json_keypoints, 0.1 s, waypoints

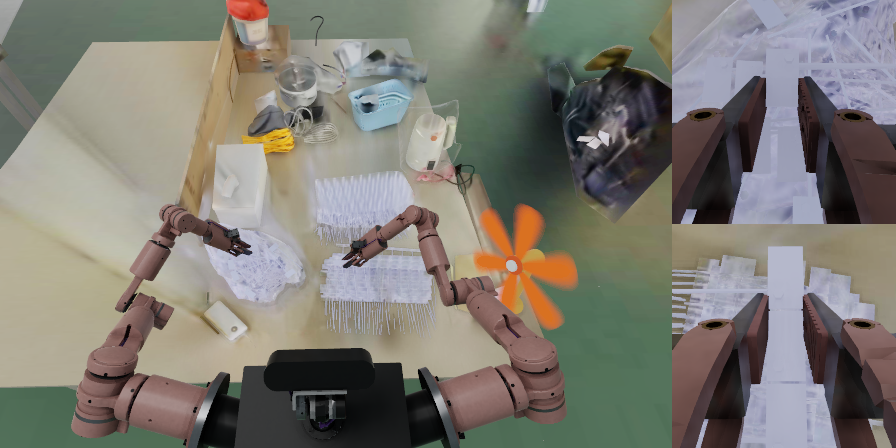R 502 -73 101, -4 59 -81, 100 6 -1, 18. L 543 279 134, 15 -47 -87, -95 -30 0, 18. Camera -138 -23 1267, 57 -1 -82, -2 -100 0
{"right": {"points": [506.4, -144.1, 198.4, 482.7, -74.6, 101.5, 521.0, -72.4, 101.4]}, "left": {"points": [525.5, 335.7, 238.7, 525.2, 273.3, 134.4, 561.7, 284.6, 134.5]}}

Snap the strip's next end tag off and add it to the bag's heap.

{"right": {"points": [506.4, -144.3, 198.1, 487.8, -74.2, 101.5, 515.9, -72.7, 101.3]}, "left": {"points": [525.8, 340.2, 236.0, 531.3, 279.7, 131.7, 556.3, 287.5, 131.8]}}
